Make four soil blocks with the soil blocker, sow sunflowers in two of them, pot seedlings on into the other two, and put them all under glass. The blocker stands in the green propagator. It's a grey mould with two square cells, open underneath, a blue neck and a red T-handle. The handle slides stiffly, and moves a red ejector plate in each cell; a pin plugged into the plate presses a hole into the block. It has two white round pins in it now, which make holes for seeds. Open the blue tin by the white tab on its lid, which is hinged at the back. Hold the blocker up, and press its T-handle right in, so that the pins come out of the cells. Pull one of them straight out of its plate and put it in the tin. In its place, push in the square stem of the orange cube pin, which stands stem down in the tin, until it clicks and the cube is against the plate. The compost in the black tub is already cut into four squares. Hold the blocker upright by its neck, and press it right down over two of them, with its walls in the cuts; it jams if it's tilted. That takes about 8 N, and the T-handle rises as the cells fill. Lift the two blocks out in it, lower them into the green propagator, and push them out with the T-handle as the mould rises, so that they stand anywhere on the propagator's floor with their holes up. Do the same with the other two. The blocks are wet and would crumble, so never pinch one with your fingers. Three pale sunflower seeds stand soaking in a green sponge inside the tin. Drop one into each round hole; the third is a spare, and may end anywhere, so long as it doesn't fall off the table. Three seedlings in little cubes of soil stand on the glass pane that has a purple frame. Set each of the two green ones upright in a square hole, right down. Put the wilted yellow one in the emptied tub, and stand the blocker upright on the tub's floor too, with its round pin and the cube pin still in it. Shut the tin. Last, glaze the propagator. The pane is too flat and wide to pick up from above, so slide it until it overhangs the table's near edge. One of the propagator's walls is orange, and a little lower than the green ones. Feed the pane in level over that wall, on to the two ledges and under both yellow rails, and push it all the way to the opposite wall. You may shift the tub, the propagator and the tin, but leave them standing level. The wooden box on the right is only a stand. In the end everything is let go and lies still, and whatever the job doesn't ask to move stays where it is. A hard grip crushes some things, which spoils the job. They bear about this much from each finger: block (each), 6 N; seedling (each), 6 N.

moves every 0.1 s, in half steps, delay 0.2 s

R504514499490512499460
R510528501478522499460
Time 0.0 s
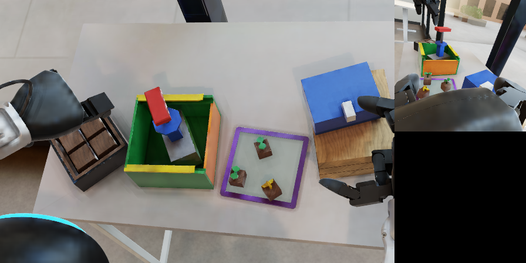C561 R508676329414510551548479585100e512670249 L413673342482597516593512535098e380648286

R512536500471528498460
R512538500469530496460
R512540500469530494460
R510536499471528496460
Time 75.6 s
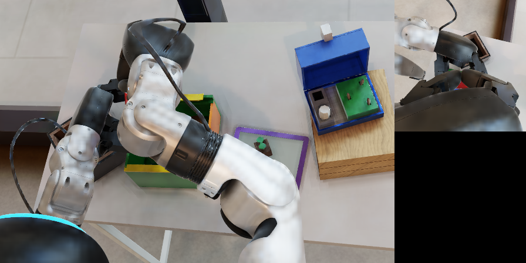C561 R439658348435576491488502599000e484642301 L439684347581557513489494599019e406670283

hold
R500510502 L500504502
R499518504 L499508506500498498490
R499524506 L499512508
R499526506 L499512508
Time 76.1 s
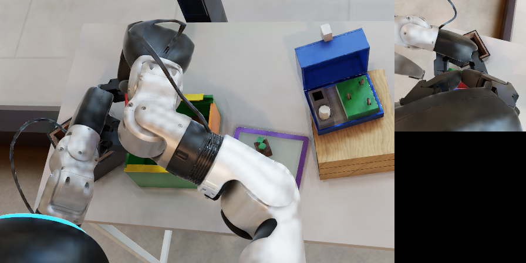C561 R439659348436576491488502599000e484643301 L439684348581557513488494599019e406670283

R501528506 L499508506
R501530504 L501502504
R500530502
R500528502
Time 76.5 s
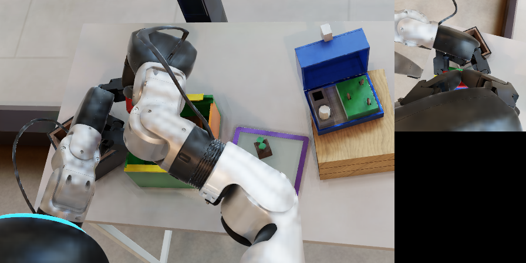C561 R439663349436576491488502599000e483646300 L438686349581557513488494599019e407670283

R502528502 L504496501
R502520500 L504496501
R502518500 L504496501
R502518500 L502496500
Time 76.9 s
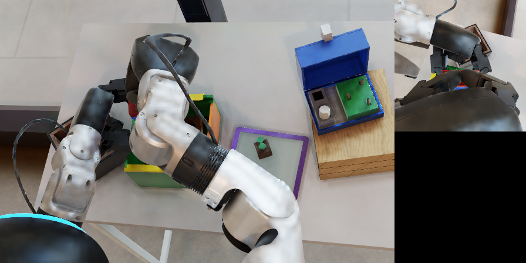C561 R439668349436576491487501599000e483649299 L438686349581558513487495599019e407670284

R502522500
R502522500
R502518500
R502510500
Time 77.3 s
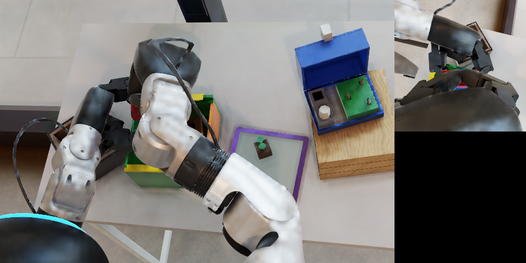C561 R439670349436576492488501599000e483650298 L438686349581557514487494599019e407670284

R502506498
R502506498
R502506498
R500506498
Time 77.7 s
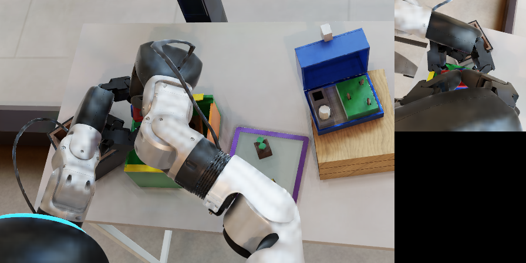C561 R439672349436576492488501599000e483651298 L438686349581557514488494599019e407670284

R500504498
R502504498
R502504500
R506474497498500498522 L500490500
R510444499500500498522 L500478500
R508446497500498500519 L498482500
R518442496502496500513 L496480501
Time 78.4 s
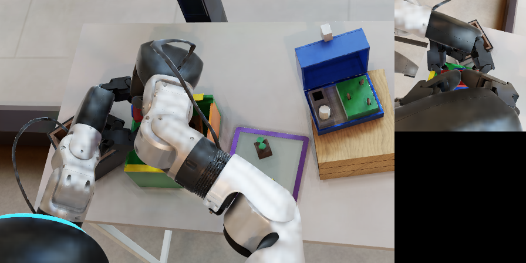C561 R440670349436577491489502599003e484650298 L439684349582556513488494599019e407670284

R531436492504492497509 L496476499
R535430491507492495507 L496472501
R541442488509486493506 L490462499496494503490
R555452490511484488505 L484448500496492503490
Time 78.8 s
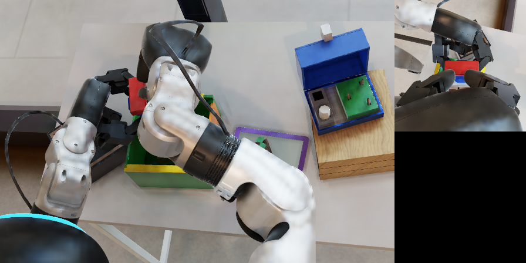C561 R446661349438578491488501599013e489644300 L439679349582555513489494599019e406669286

R557458492511482488505 L480446501496490503490
R543478490512476486505 L458464504496482503490
R546496496514476484505 L431482509496470503490
R542504498516478484505 L421490513498466502490
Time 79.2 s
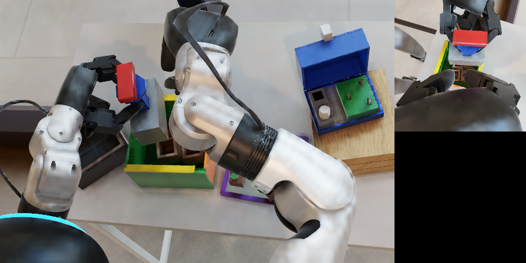C561 R457655348445583491481498598014e499640299 L438670349582555514487494599019e405666289

R544508500516478482505 L417504513498464502490
R549510501518478481505 L413518512496462501490
R545508502518478483505 L415520514496464503490
R543506502518478483505 L417534513496464503490
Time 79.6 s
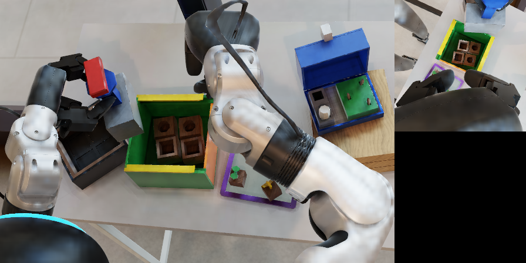C561 R466658347456589490469496595015e507640295 L427667350579555527471494596019e402665289

R545504504518478483505 L419548513497466505490
R549506505518480483500 L423554510496468503490
R557510506520478481500 L445562508496478503490
R563514506521474477500 L464574503496486503490
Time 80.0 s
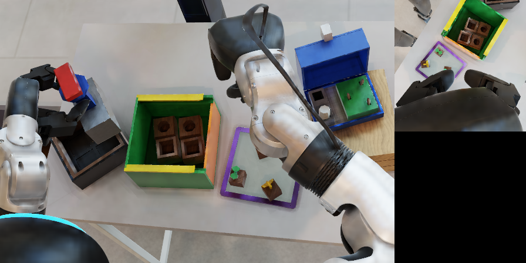C561 R475662346467594492457493590015e514641290 L415673353573555541454495589019e401667286

R545506506516480484500 L482558500496494503490
R549508507516480484500 L488534500
R557512506518478481500 L492514499
R551508505516482484500 L494512497
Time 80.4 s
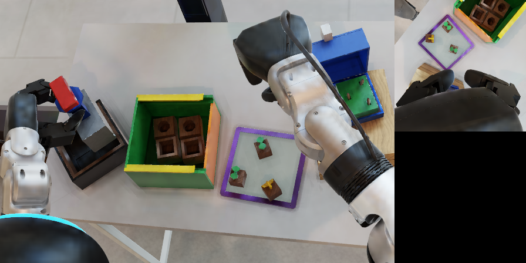C561 R484667346480598497445492583015e519641285 L410681354569556546448495585019e403670283

R551510503516480484500 L493512495
R559512506518478481500 L493512495
R553508505514484484500 L494510497
R555510505514484484500 L496506499
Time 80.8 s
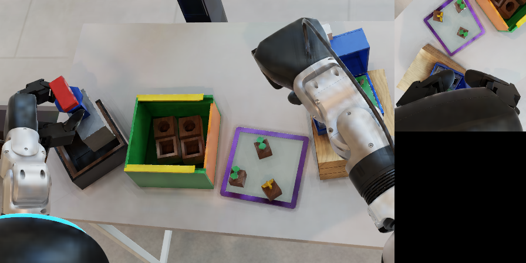C561 R493671347491600503434492575015e522640282 L409682354569556546448494585019e403670282

R561514504518480481500 L498504498
R555508505514486486500
R553510503512484486500
R549508503515484488500
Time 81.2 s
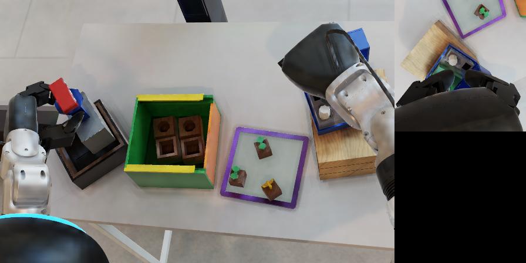C561 R503675347503599510425495566015e523639281 L409683353569557546447495585019e403670282

R555508505514486484500
R535498505511492490500
R527496506509494495500
R523498507510494497500
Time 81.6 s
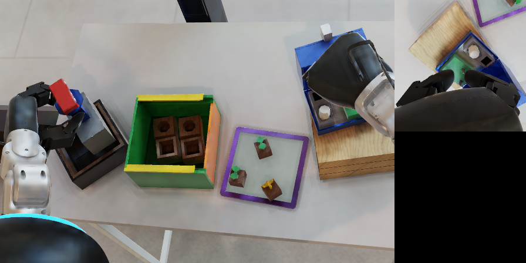C561 R511679346511598516419500558015e523639281 L409683353569557545447496585019e403670282

R525500507510494497500
R519496507508496497500
R517494508508496497500
R515494508508498499500
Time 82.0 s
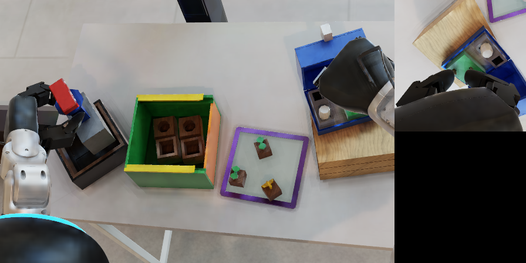C561 R515682346514597520416501554015e522639282 L409683353568557546447496585019e403670282

R517496508508498499500
R517494508508498499500
R513492508506498499500
R509488507
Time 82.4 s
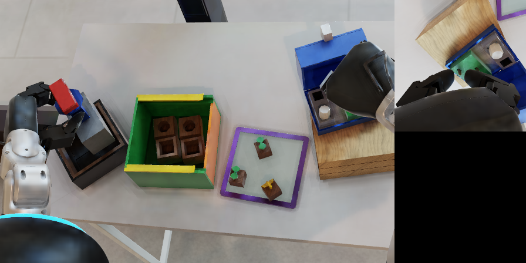C561 R517684346517596522414503552015e522639283 L409683353568557546447495585019e403670282

R505486507
R503484508505502503500
R505484507505504503500
R501484508505504503500
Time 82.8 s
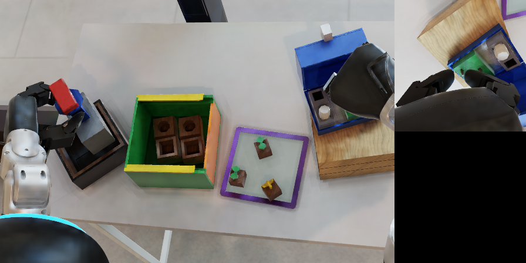C561 R518684346518596523414504550015e521639283 L409683353568557546447495585019e403670282

R501486506505502503500
R501488506
R501494504
hold
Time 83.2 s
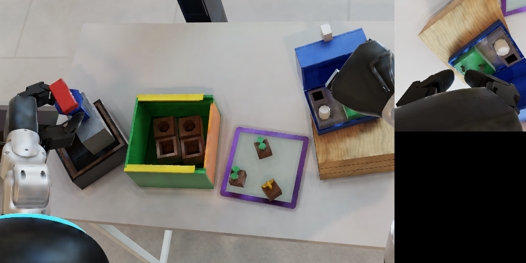C561 R519683347517595524414503551015e521639283 L409683353568557546447495585019e403670282

hold
hold
hold
L498508498502500500490
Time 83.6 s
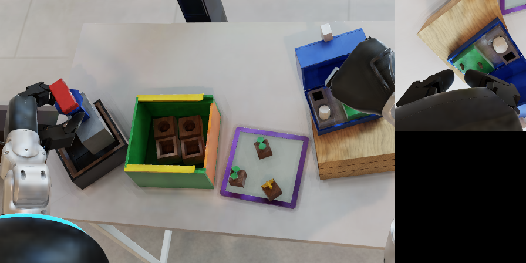C561 R519682347517595525414502551015e521639284 L409683353568557546447495585019e403670282

L498516498502500502490
L500524498
L502530500
L502524500
L502522502
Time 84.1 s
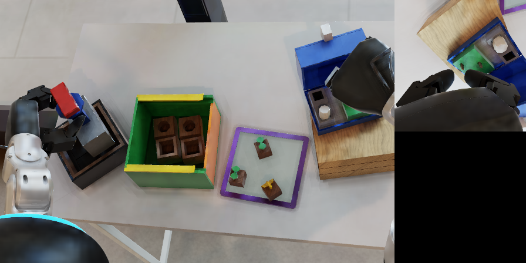C561 R519682347517595525414502551015e521639284 L408686353567558546447494585019e403670281

L502520502
L504522501
L504516499
L504520497
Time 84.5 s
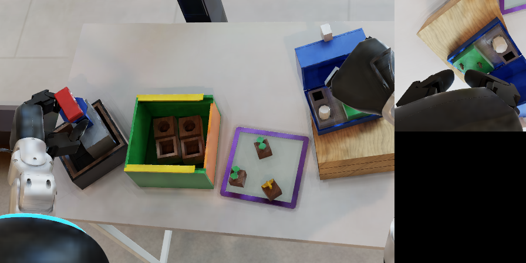C561 R519682347517595525414502551015e521639284 L408689353567558547447493585019e404671280

L501522496
L501526496
L501526496
L501522496
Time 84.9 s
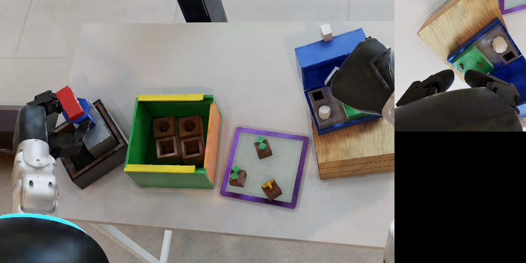C561 R519682347517595525414501551015e521639284 L408691353567557547448492585019e404671280

L501516496
L501512496
L501510496
L501510496
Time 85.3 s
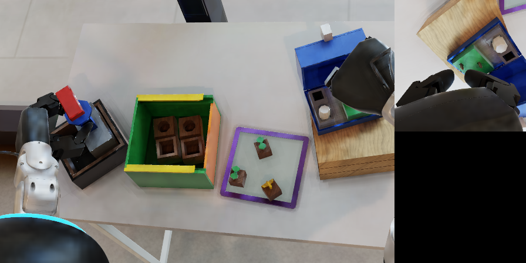C561 R519682347517595525414501551015e521639284 L408692353567557547448492585019e404671280

L501510496
L501508496
L501508496
L501506496
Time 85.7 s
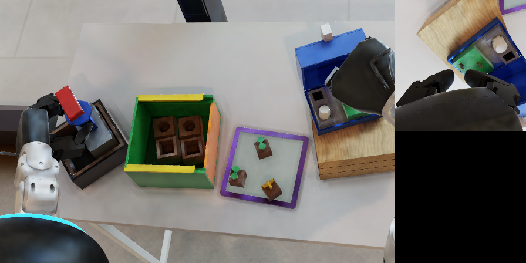C561 R519682347517595525414501551015e521639284 L408693354567557547447492585019e404671280

L501506496
R500510500 L502504498498500498526
R500520502 L502502498498500498526
R503530504 L497498494498500498521
R506536501 L494484497502500500513
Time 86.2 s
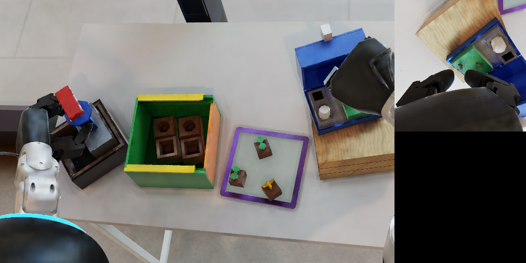C561 R518683348516595526414501551015e521639284 L408694353567557547447493584023e404671279

R510524501 L485478494504502501509
R512512498 L477476493506500501507
R508506497 L473476492506500501506
R503504495 L477476495506500501505
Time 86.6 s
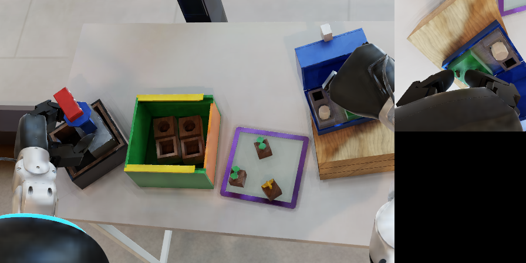C561 R518687349516595526414500551015e518641286 L406694351567558546447496584033e403672278

R502504498 L481478496506502501505
R504504497 L484480498506502499505
R504504497 L486480498506502499505
R500504498 L486480500506502501500
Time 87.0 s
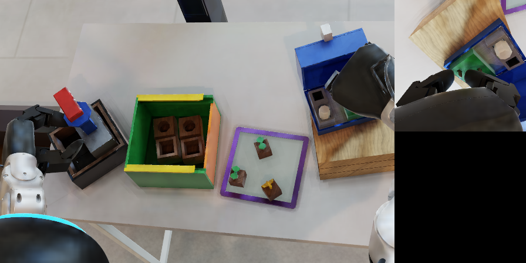C561 R519687349516595526414500552015e518641286 L403693349567558546446495584034e401672276

L486480500506500501500
L488482502506500501500
L495484505506502501500
L497484505506502501500
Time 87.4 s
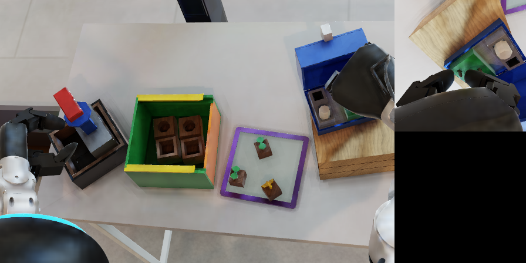C561 R519687349516595526414501551015e518641286 L400692347567558546446496584035e400672275

L497486506506502501500
L497486506
L497486506
L499488504
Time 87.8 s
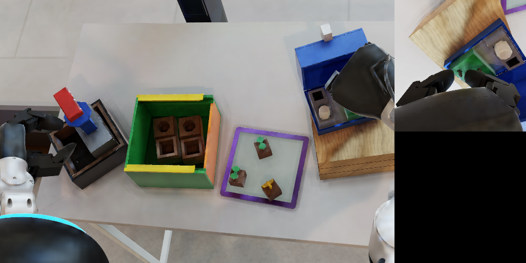C561 R519687349516595526414501551015e518641286 L400692347568558546447495584035e399672274

L501490504
L501494504
L500496502
hold
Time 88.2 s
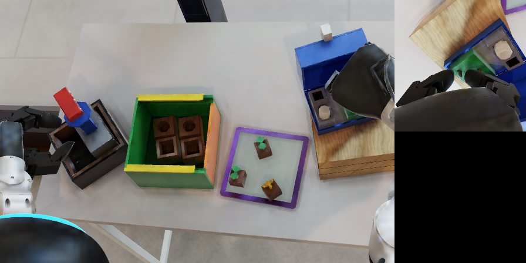C561 R519687349516595526414501551015e518641286 L400691348568557547447494585035e399671274

hold
hold
R502502498498500500483
R502502498498500500483
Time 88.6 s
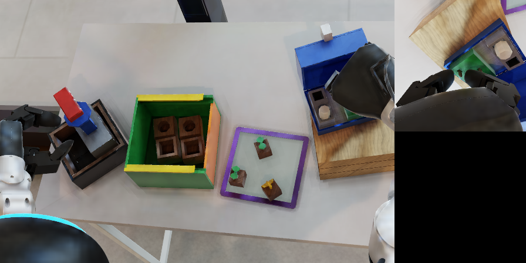C561 R519687349516595526414501551015e518641286 L400690348568557547447493585035e399671275

R498502498498500502489
R496498501
hold
hold
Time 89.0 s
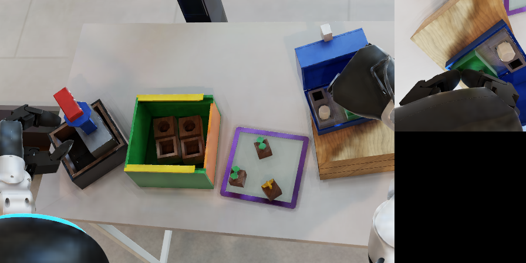C561 R519688348517595524414502551002e518641287 L400690348568557547447493585035e399671275

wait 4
R500492500
R500484500
R499470496
R497460494
R466456490496500503500
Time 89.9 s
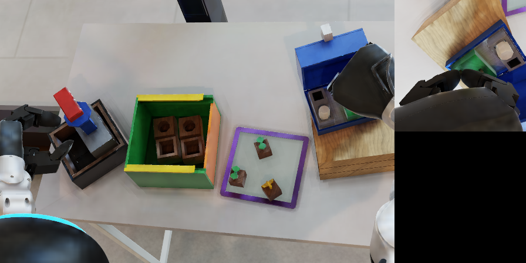C561 R519686348516596524414502552002e519641286 L400690348568557547447493585035e399671275

R440458490489500508500
R443464494491498509500
R440470504488500514500
R437474511482502515500
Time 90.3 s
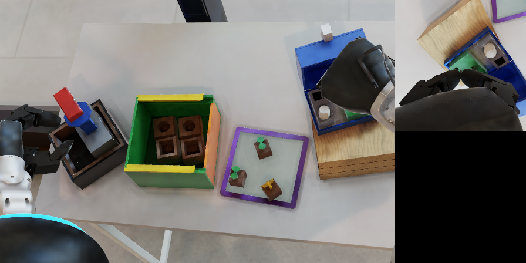C561 R515681346516597520414503552001e523638282 L400690348568557547447493585035e399671275

R435472515480502515500
R431482513478502517500
R439490512478506515500
R443492512480506515500
